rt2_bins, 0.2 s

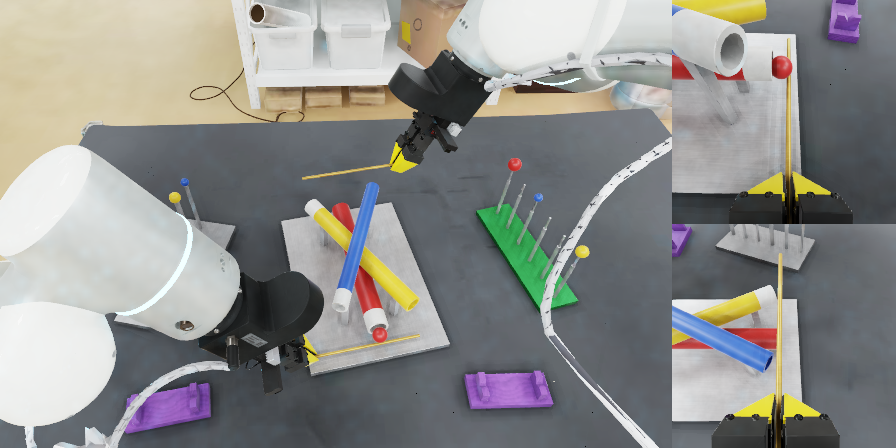R 714 -80 118, -11 48 -87, 98 19 -1, 3. L 449 62 32, 8 -48 -87, -98 -19 1, 4. Camera 183 23 592, 66 -1 -75, -2 -100 -1

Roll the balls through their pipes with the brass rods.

0 137 130 116 127 126 129 255 128 128 128 128 128 128 255
